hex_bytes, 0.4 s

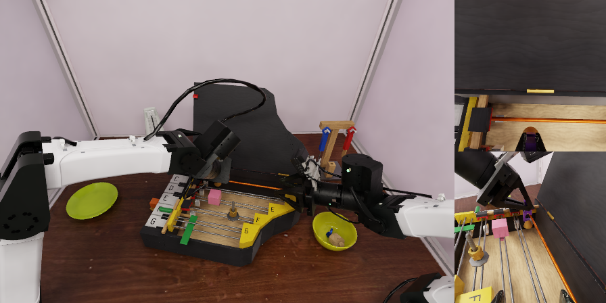R 137 460 431, -86 26 45, 47 1 88, 45. L -32 472 511, 15 71 69, 97 1 -22, 8. Camera 630, 0 62 78, 100 1 0

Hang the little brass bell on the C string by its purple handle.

8008008008008008008507857F7879800800800FFF
